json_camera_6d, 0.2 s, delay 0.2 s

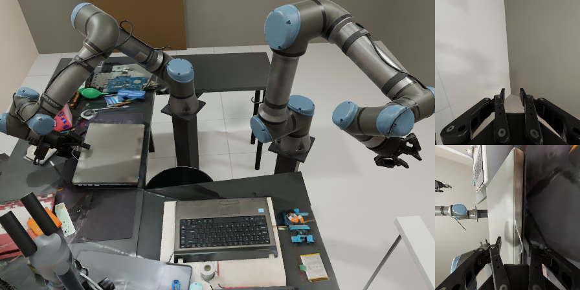R -546 26 1420, 81 37 44, -58 62 54, 55. L 595 48 1056, 82 41 40, 57 -58 -58, 38. Camera 1056, 0 -72 -70
{"right": {"position": [-0.546, 0.026, 1.420], "rotation": [0.073, 0.693, -0.717, -0.575, 0.616, 0.538], "gripper": 0.055}, "left": {"position": [0.595, 0.048, 1.056], "rotation": [0.002, -0.703, 0.711, 0.574, -0.581, -0.577], "gripper": 0.038}}

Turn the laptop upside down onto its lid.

{"right": {"position": [-0.563, 0.026, 1.421], "rotation": [0.072, 0.695, -0.715, -0.576, 0.614, 0.539], "gripper": 0.056}, "left": {"position": [0.595, 0.048, 1.056], "rotation": [0.002, -0.703, 0.711, 0.574, -0.581, -0.577], "gripper": 0.038}}
